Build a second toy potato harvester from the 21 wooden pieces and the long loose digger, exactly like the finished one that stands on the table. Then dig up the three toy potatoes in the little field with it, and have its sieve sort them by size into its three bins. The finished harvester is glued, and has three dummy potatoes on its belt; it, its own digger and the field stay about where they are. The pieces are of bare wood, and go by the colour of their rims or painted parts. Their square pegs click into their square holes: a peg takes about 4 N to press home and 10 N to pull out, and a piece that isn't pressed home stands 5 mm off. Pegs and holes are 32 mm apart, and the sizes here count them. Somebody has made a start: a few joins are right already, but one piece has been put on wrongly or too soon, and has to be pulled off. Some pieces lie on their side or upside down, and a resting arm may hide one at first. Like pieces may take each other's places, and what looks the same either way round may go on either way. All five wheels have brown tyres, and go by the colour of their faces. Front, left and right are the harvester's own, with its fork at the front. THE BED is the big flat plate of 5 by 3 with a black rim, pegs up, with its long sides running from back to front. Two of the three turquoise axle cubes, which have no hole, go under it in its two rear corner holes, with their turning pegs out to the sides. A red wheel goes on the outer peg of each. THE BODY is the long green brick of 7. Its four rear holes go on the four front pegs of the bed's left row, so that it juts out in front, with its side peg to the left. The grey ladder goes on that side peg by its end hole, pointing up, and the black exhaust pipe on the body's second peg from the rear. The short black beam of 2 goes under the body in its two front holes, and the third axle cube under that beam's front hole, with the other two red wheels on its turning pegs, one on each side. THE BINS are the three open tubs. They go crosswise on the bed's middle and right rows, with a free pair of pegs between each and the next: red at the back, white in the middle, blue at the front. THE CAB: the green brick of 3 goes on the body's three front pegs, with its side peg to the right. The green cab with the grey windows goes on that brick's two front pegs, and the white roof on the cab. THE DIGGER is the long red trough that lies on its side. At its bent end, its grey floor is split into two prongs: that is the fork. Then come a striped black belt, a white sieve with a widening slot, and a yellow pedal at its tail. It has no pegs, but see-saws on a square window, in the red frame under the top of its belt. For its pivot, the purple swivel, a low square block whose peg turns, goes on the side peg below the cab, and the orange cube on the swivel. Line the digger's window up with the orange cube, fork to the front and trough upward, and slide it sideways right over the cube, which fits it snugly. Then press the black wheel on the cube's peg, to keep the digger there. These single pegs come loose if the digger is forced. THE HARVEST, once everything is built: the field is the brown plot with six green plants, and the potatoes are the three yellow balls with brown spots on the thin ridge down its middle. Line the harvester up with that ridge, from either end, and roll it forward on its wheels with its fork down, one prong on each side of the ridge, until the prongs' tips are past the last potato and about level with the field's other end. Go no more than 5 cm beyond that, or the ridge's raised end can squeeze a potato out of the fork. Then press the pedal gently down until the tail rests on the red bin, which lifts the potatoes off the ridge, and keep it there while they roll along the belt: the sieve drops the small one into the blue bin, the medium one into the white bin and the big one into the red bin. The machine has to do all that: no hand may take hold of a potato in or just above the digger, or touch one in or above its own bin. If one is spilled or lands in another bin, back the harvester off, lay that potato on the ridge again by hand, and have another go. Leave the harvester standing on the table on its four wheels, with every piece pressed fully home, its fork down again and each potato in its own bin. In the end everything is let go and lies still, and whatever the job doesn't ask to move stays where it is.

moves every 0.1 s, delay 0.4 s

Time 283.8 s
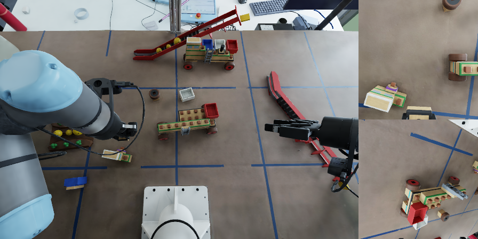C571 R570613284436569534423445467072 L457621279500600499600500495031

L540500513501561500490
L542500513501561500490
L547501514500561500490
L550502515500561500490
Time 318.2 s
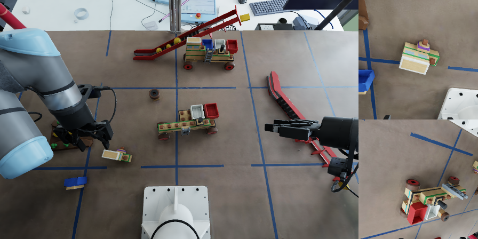C571 R570613284436569534423445467072 L428625266506584446600499508073

L440555474489498499500
L457548477492499499500
L470541480494499500500
L481532484496500500500
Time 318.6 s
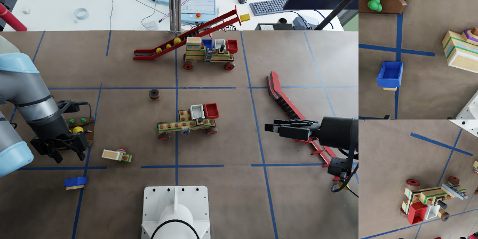C571 R570613284436569534423445467072 L406636257507576435599499510073

L488524486
L494516491
L497509494
L499505497
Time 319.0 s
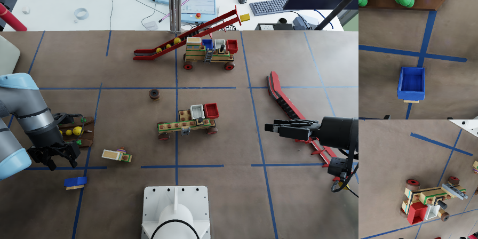C571 R570613284436569534423445467072 L396647252508572431599500511073

L500502498
hold
hold
hold
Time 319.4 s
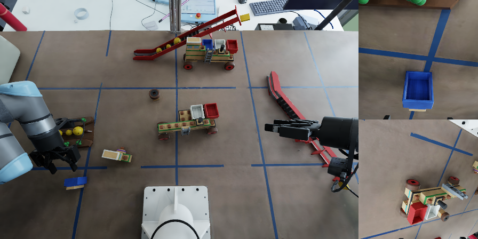C571 R570613284436569534423445467072 L394651250508571430599500511073

hold
L501509496
L501518491
L501526486
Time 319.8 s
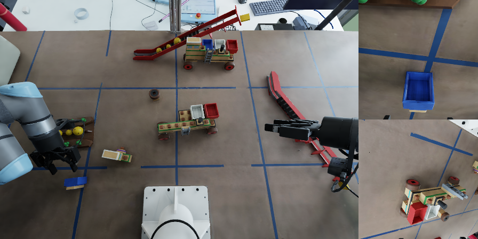C571 R570613284436569534423445467072 L394651250508571430599500511073

L502532482
L502532479
L502531477
L501525480
L501519484
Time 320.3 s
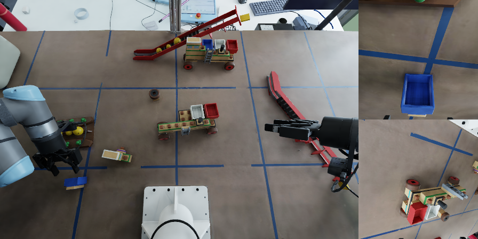C571 R570613284436569534423445467072 L395655247508571430599500511073

L500512489
L500507494
L500504497500500500460
L500502499500500500460
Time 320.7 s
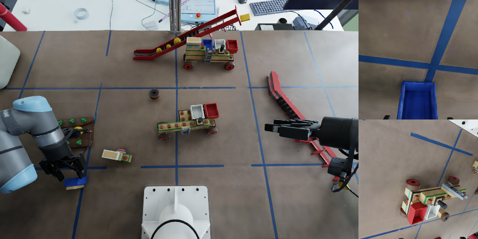C571 R570613284436569534423445467072 L395662242508571430599500511073

L499501500500500500460
L499501500
L500500500500500500460
L500500500500500500460
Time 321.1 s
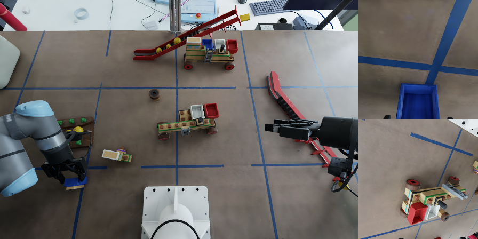C571 R570613284436569534423445467072 L395664241508570430599500511073

L500500500500500500460
L500500500500500500460
hold
hold
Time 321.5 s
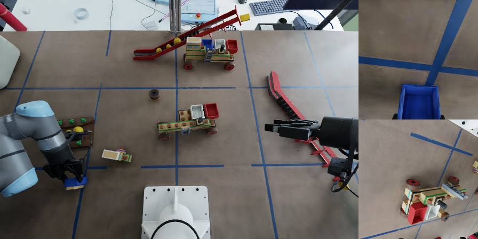C571 R570613284436569534423445467072 L395664241508570430599500511053

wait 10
L501486500502500498490
L502471501504501496490
L517452504511503490490
L532436509519505484490
L554436514528508477490
L572440518535510472490
L584453520541513470490
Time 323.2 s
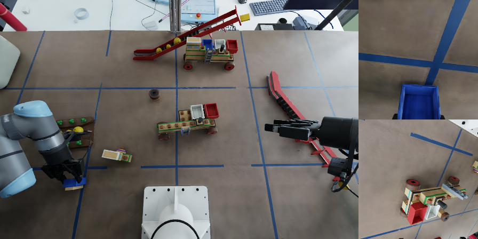C571 R570613284436569534423445467072 L396661240509572431599498510053

L592463521545515470490
L596474522548516472490
L597482522550517473490
L597489523551517477490
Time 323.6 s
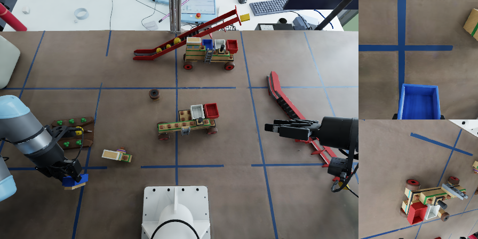C571 R570613284436569534423445467072 L408647244518583448598478500053

L596495522552517479490
L597503522553517483490
L597510522555517486490
L591523521553515491490
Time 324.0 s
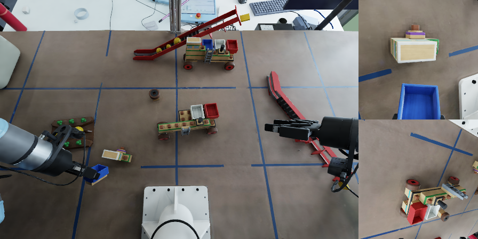C571 R570613284436569534423445467072 L430643249533592480589463474053

L584536519551514494490
L568543515543511497490
L554548511537508499490
L537544507527505500490
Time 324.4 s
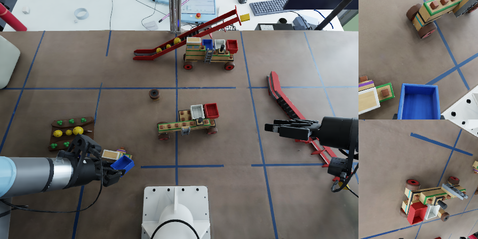C571 R570613284436569534423445467072 L453645255545588515578470445053

L524539504520504500490
L515531502514502500490
L509524501510502500490
L505516501506501500490
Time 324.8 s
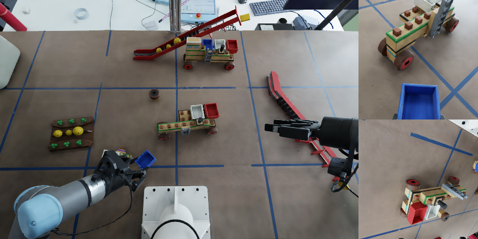C571 R570613284436569534423445467072 L468656259549577541572490431053

L503510501504501500490
L502505501
L501502501
hold
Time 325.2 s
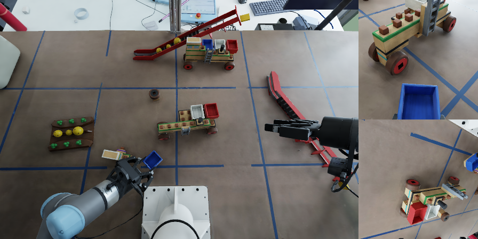C571 R570613284436569534423445467072 L472663259550572548570498429053

hold
hold
hold
hold
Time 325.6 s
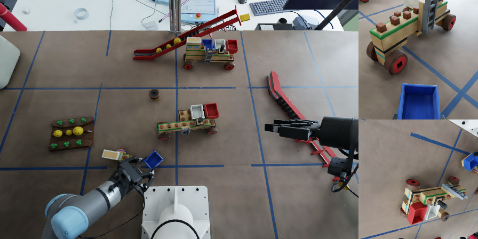C571 R570613284436569534423445467072 L472664259550571549570500429053

L500507499
L498514499
L498515499
L499514499
L499509500
L499505500
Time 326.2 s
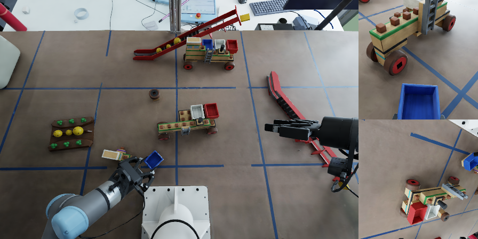C571 R570613284436569534423445467072 L472665260550571549570500429053

L500503500
hold
hold
hold
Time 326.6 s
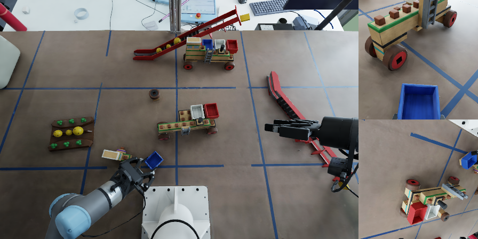C571 R570613284436569534423445467072 L472668259550571549570500429053

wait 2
L499500500500499500520
L499500500500499500520
L499500500500499500520
L499500500500499501520
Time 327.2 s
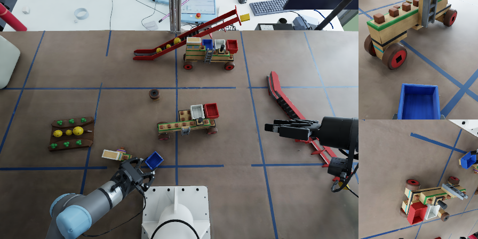C571 R570613284436569534423445467072 L472669259550571549570500429053

L500499500500500500518
hold
L501498500
hold
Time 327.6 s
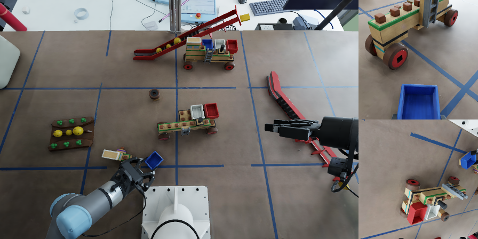C571 R570613284436569534423445467072 L472669259550571550571500429070

hold
hold
hold
hold
hold
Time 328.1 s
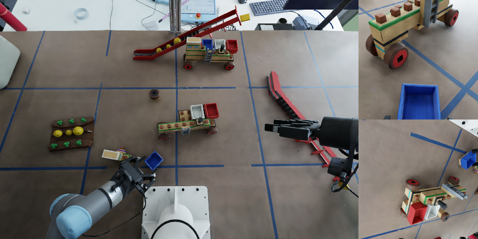C571 R570613284436569534423445467072 L472668259550571550571500429073

L494493495
L489485490
L484478485497500503500
L481473482495500506500
L484470488487500514500
L487469495480500521500
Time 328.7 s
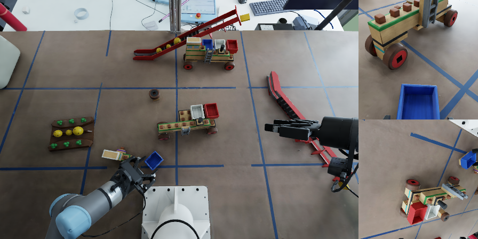C571 R570613284436569534423445467072 L471668259550571549570500429073

L492471504473500527460
L494472512469500532460
L497476517468499533460
L498478519468499533490
